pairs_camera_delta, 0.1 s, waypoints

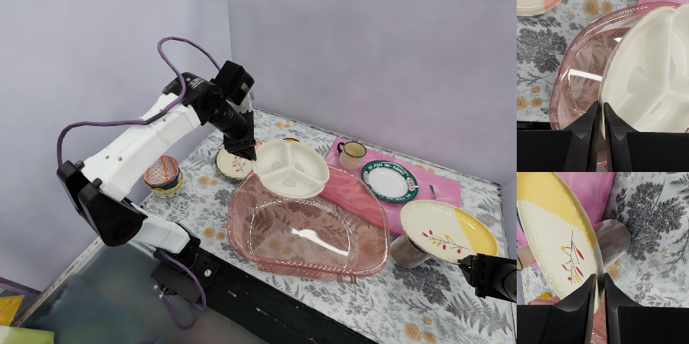R 465 208 529, 44 15 89, -13 99 -10, 7. L -16 -46 633, 38 24 89, 92 -13 -36, 3. Camera 726, 1 -64 -77

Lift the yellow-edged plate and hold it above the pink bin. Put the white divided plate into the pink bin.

R: position x=+12 y=-41 z=-11 rotation rx=+5.4 ry=+3.0 rz=-1.2 grip=-7 | L: position x=+19 y=-10 z=-13 rotation rx=+3.7 ry=+3.2 rz=-6.0 grip=-3
